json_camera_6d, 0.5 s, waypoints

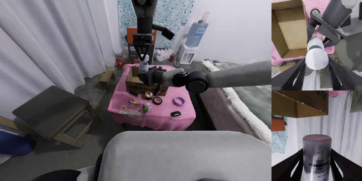R 38 -93 449, -65 -31 69, -73 50 -46, 50. L 35 -160 375, 2 72 70, -29 67 -68, 47. Base. Camera 461, -1 -70 -72
{"right": {"position": [0.038, -0.093, 0.449], "rotation": [0.208, 0.807, 0.553, -0.729, 0.505, -0.462], "gripper": 0.050}, "left": {"position": [0.035, -0.160, 0.375], "rotation": [0.957, 0.189, -0.222, -0.291, 0.669, -0.684], "gripper": 0.047}, "base": [0.000, 0.000, 0.000]}

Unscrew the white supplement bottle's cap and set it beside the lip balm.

{"right": {"position": [0.075, -0.131, 0.470], "rotation": [0.199, 0.801, 0.565, -0.734, 0.504, -0.456], "gripper": 0.009}, "left": {"position": [-0.004, -0.161, 0.362], "rotation": [0.956, 0.189, -0.226, -0.294, 0.662, -0.689], "gripper": 0.002}, "base": [0.000, 0.000, 0.000]}
